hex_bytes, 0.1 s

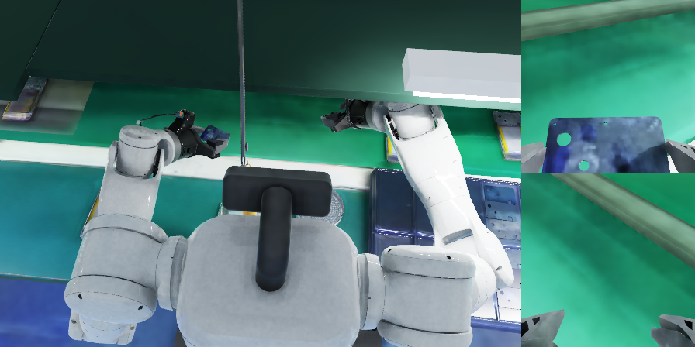R 181 916 801, -49 64 60, 77 0 64, 57. L -117 952 759, 54 56 63, 81 -13 -57, 69. Camera 1044, 0 83 56, 100 0 0

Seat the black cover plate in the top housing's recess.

8008008008008008004627096ED6E48B67F479842C
